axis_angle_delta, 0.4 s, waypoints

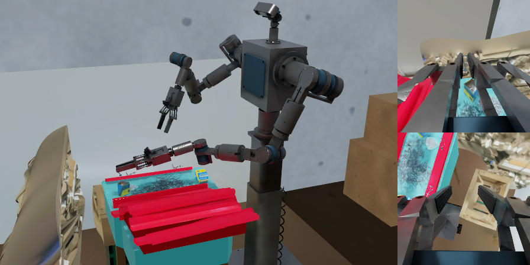R 453 -261 173, 41 11 -90, 26 -97 0, 59. L 728 61 140, 97 -11 -23, -11 -99 1, 11. Camera 982 1739 908, -32 -88 -34, -94 34 0

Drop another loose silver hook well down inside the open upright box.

right position: 0.0 0.0 0.0; rotation: -0.81 0.56 0.18 0.1; gripper: 6.0
left position: -1.0 -1.9 -0.8; rotation: -0.08 -0.54 -0.84 3.8; gripper: 0.6
